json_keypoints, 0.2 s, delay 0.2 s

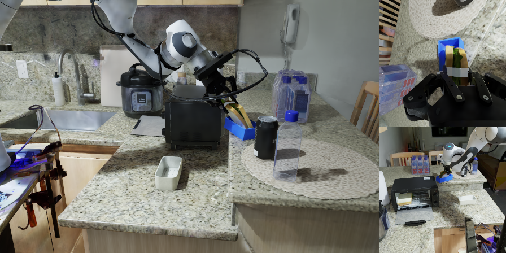R 791 118 220, 57 -19 -80, -82 -18 -55, 40. Camera 516 -901 512, 12 94 -33, 99 -12 0
{"arm": {"points": [722.6, 141.0, 315.6, 815.8, 123.8, 236.3, 767.1, 112.9, 203.8]}}

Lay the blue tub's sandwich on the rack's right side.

{"arm": {"points": [713.7, 145.2, 414.1, 790.2, 124.2, 323.5, 773.8, 120.6, 312.7]}}
